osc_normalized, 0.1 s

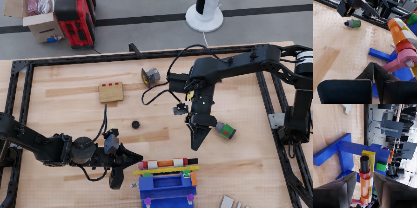R -42 -132 137, -89 25 -37, -38 0 92, 26. L -51 34 86, -1 -93 -36, -94 -12 33, 0. Camera -271 -10 904, 44 -3 -90, -8 -100 -1

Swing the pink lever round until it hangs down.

[0.000, 0.000, 0.000, 0.000, 0.000, 0.000, 0.33, -0.025, 0.002, -0.013, 0.000, 0.000, 0.000, 1.00]
